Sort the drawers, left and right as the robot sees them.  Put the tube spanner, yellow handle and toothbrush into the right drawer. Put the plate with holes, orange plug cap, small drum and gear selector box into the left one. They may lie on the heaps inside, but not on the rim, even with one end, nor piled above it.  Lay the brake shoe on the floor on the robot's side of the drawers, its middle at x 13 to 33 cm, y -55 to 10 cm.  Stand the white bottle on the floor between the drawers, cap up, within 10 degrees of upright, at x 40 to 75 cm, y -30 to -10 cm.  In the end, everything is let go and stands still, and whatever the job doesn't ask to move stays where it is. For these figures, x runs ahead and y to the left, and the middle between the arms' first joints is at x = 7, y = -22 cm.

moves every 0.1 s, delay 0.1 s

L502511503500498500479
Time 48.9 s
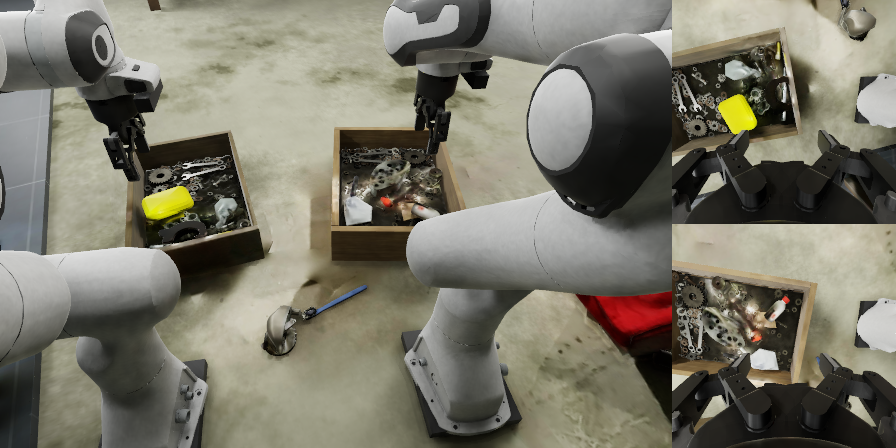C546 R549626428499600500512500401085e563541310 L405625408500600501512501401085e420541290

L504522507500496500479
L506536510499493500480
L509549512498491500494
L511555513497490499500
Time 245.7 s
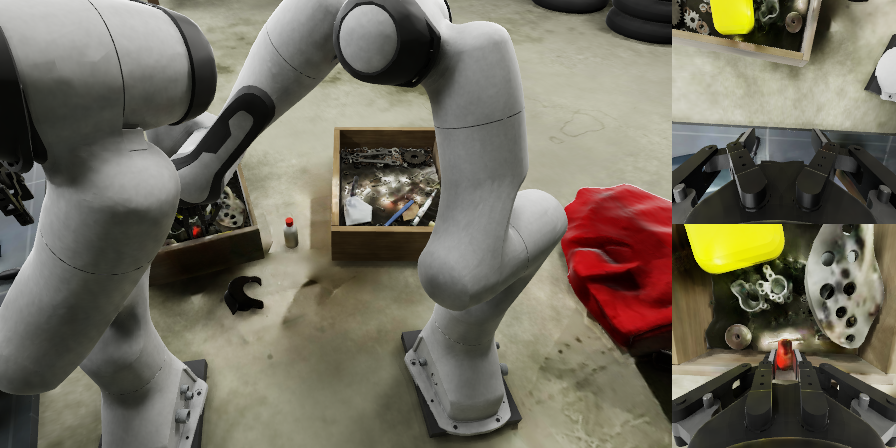C546 R420676411492600503595507532020e521552380 L352638390500600500547500412070e449541328

R488522507
R488523507
R488522507
R488519507
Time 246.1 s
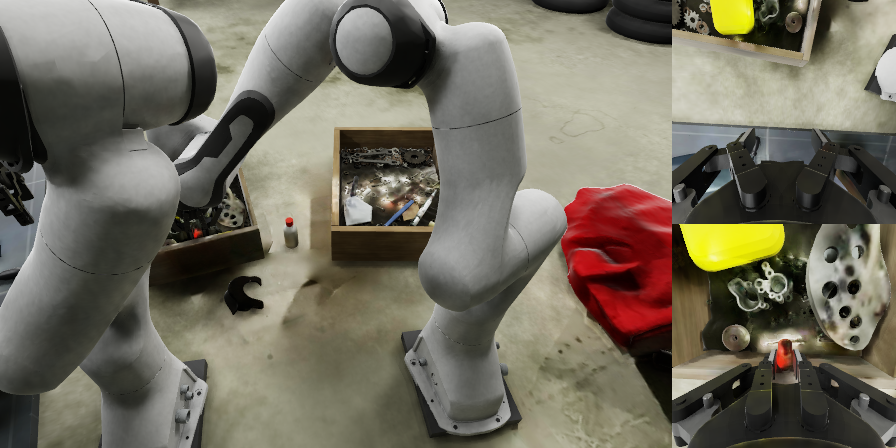C546 R420678411492600503595507532020e520553381 L352638390500600500547500412070e449541328

R488517507
R488514507
R488513507
R488513507
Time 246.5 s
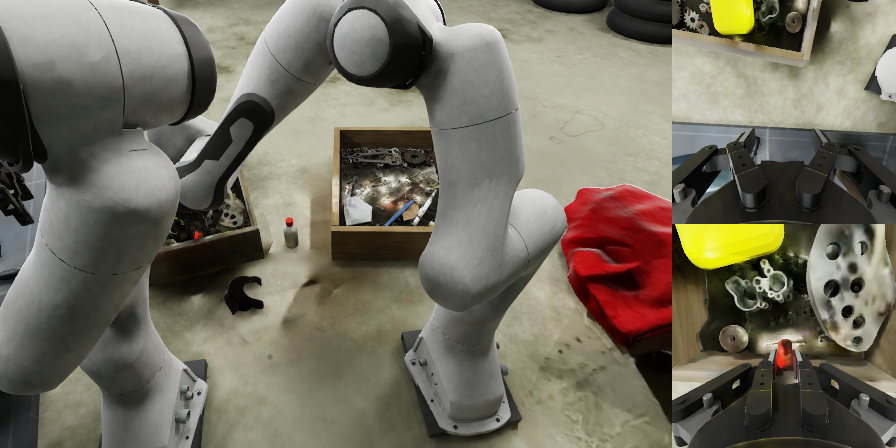C546 R420679411492600502595507532020e519554381 L352638390500600500547500412070e449541328

R488513507
R490513506
R493511505
R496507503
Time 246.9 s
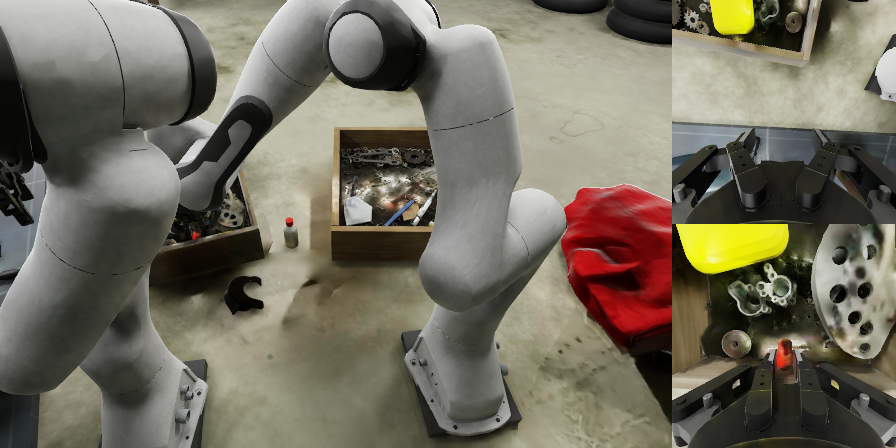C546 R417682412491600502595508531020e518556383 L352638390500600500547500412070e449541328

R498502501
R500498500
R501496499
R502497499
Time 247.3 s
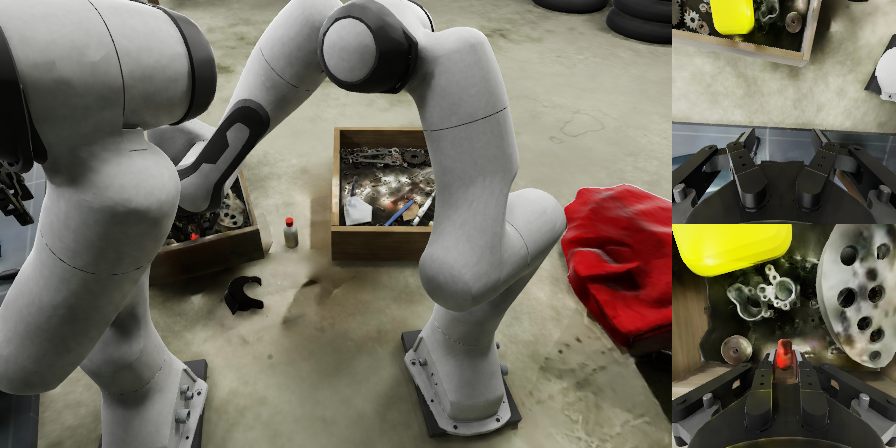C546 R416683413490600501595509531020e517557384 L352638390500600500547500412070e449541328

R503497499
R503497499
R503497499
R503497499
R503497499
R503497499
R503497499
R503498499
R503498499
R503499498
R504500498
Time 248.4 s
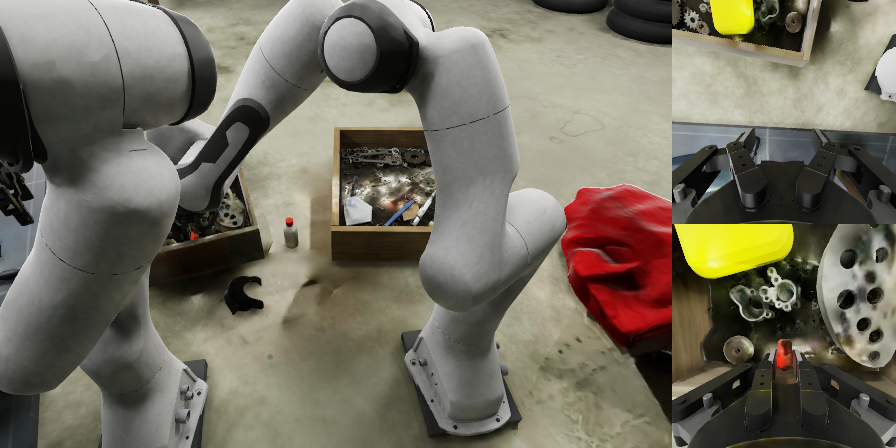C546 R416682413490599502595509531020e517557384 L352638390500600500547500412070e449541328

R503501498
R503501499
hold
hold
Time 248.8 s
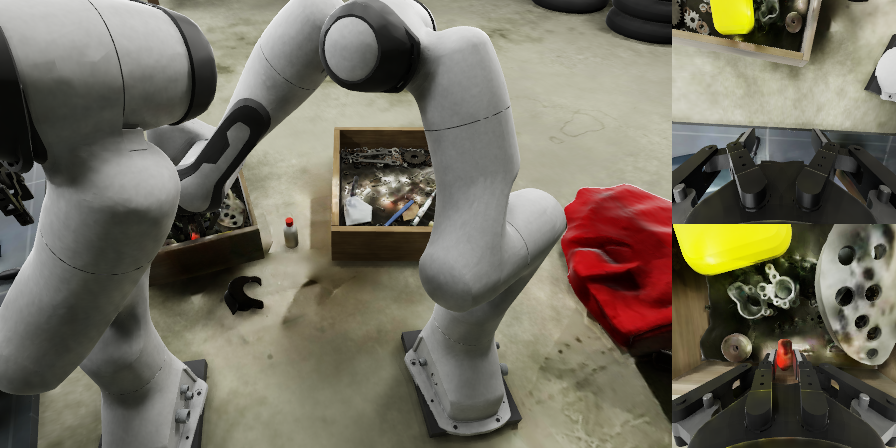C546 R417683412491600502595508532020e517557384 L352638390500600500547500412070e449541328

hold
hold
R500500501499501500518
R500500501499501500518
R500500501499501500518
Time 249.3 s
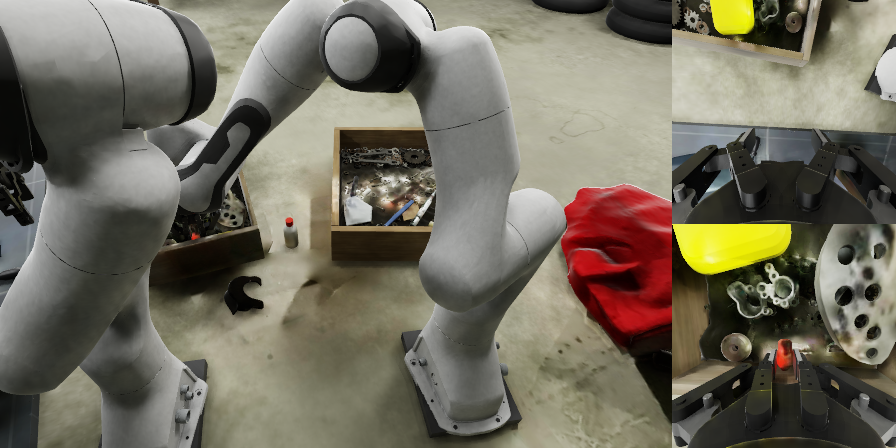C546 R417683412491600502595508532028e517557384 L352638390500600500547500412070e449541328

R500500501499501500510
hold
hold
hold
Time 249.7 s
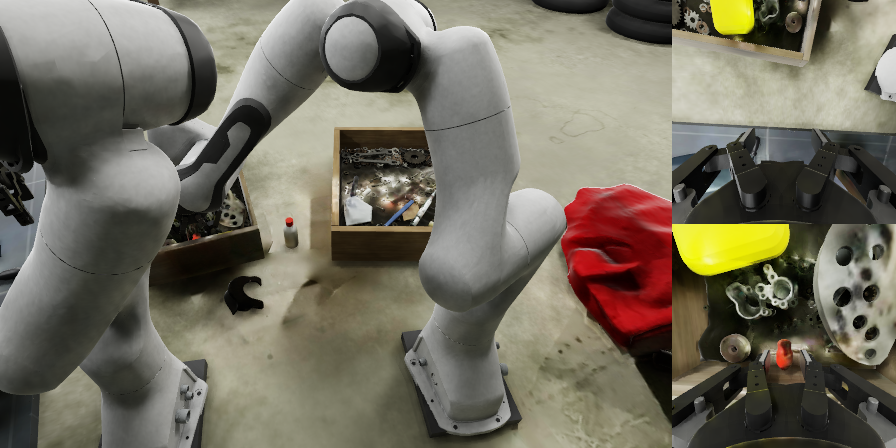C546 R417683413491600502595508531038e517557384 L352638390500600500547500412070e449541328

R498499499
R498499498
R498499498
R498499499
R500488499
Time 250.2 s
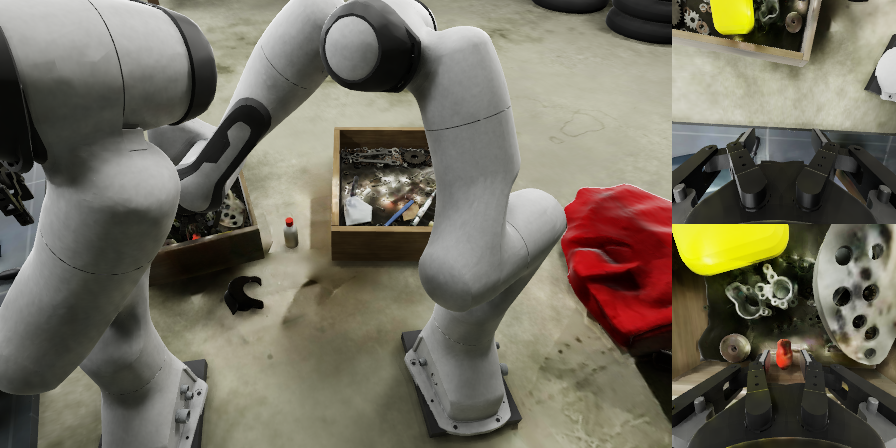C546 R417683413491600501595508531038e518556384 L352638390500600500547500412070e449541328

R501476500
R508458499
R515443498
R526434496
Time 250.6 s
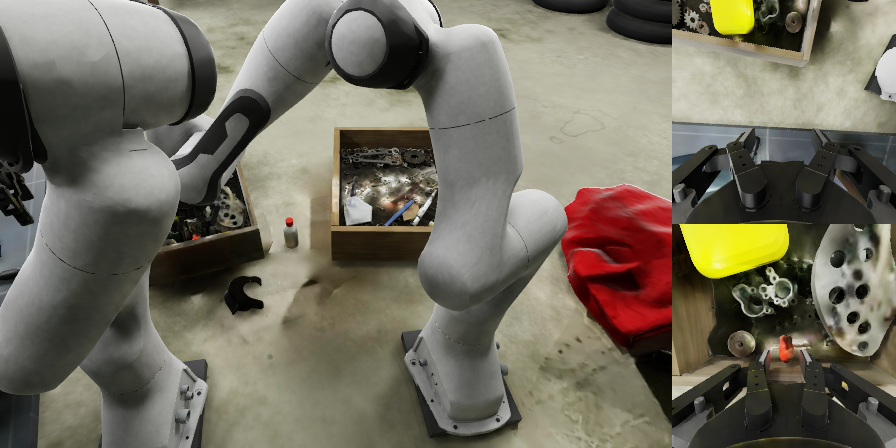C546 R417674412490600500595509529038e521552380 L352638390500600500547500412070e449541328

R537431493
R541441492503498500500
R541451492503498499500
R532472495503499499500
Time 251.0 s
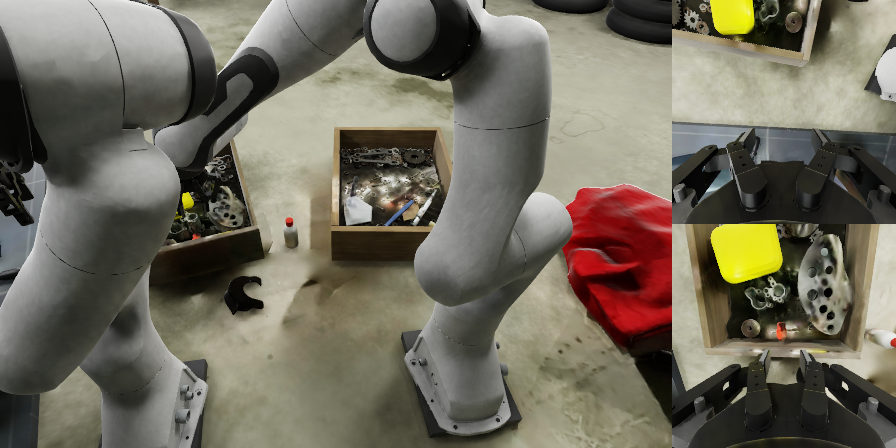C546 R425654410490599499595510530038e530543371 L352638390500600500547500412070e449541328

R521488497
R511500499
R506505500
R503506501
